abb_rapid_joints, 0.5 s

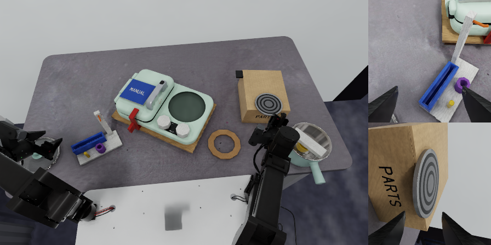R joints -32 34 11 3 -15 -90, 253 -414 134, 90 -27 -34, 30 -17 94, 40. L joints 59 67 58 -75 54 83, 222 387 199, 69 -38 -61, -48 -88 0, 71. Camera -146 -44 865, 50 -3 -87, -9 -100 -1
T_ROB_R: MoveAbsJ [-32.3,34.0,11.3,3.5,-15.0,-90.2], vmax, fine, tool0;
T_ROB_R: g_MoveTo 39.9;
T_ROB_L: MoveAbsJ [58.5,66.5,57.8,-74.6,53.8,83.4], vmax, fine, tool0;
T_ROB_L: g_MoveTo 71.3;

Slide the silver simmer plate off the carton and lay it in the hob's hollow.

T_ROB_R: MoveAbsJ [-37.2,37.4,4.5,17.1,-23.6,-95.5], vmax, fine, tool0;
T_ROB_R: g_MoveTo 39.8;
T_ROB_L: g_MoveTo 72.1;
